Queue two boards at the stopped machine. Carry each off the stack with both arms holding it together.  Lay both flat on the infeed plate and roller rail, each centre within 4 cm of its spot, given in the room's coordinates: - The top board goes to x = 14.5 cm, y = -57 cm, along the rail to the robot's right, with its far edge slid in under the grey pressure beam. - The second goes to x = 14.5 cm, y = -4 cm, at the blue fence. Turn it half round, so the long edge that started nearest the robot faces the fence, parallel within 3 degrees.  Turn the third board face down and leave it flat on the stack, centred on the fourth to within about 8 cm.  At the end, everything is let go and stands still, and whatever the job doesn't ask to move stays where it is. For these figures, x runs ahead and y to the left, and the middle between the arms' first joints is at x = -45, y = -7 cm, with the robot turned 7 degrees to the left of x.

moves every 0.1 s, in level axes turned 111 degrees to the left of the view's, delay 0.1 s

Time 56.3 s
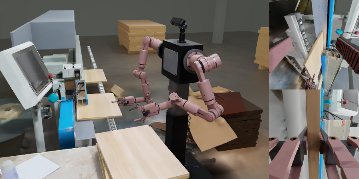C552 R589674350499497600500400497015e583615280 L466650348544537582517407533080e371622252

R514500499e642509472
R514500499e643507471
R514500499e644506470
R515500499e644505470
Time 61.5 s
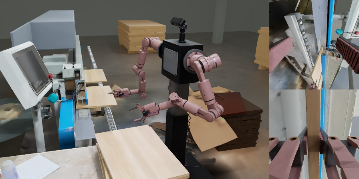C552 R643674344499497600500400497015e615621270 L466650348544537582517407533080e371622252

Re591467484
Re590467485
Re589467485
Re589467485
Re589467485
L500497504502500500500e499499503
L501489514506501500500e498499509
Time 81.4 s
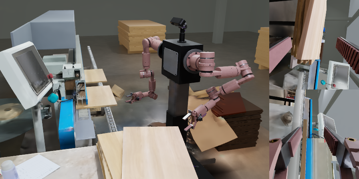C552 R589670314450486586497402482043e611622247 L387640289468526591491403524081e387571177

R478498477500495503500e527495487
R479496477500496503500e527494486
R479494477499496503500e533492486
R481493478499496503500e542490487
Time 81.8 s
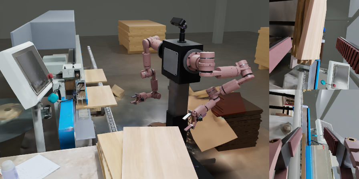C552 R580669305445484582502402482043e613622243 L387640289468526591491403524081e387571177

R483493480499497502500e565486488
R487493483e581484489
R489495486499499501500e594483490
R492496490e607482491
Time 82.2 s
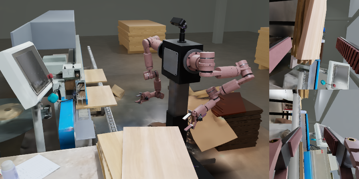C552 R573666297442483580506402483043e602622241 L387640289468526591491403524081e387571177

R496497494499499501500e614482492
R499499498e619483492
Re621483491
Re621483491
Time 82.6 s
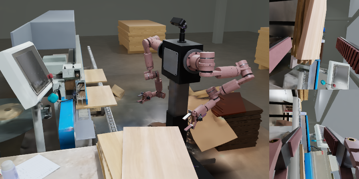C552 R572665294441484579507401485043e599622240 L387640289468526591491403524081e387571177

Re621483492
Re621483492
Re621482491
Re621482491
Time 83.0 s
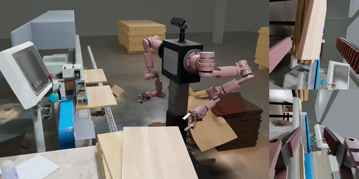C552 R572665294441484579507401485043e599622240 L387640289468526591491403524081e387571177

Re621483491
Re621483492
R500500501e499500500
R500500505501501499500e500500501
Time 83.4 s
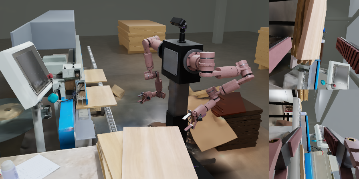C552 R572665294441484579507401485043e599622240 L387640289468526591491403524081e387571177

R500499509503502499500e503501503
R500499514504503500500e508501504
R501499518504504500500e510501505
R500499521505504499500e510501506
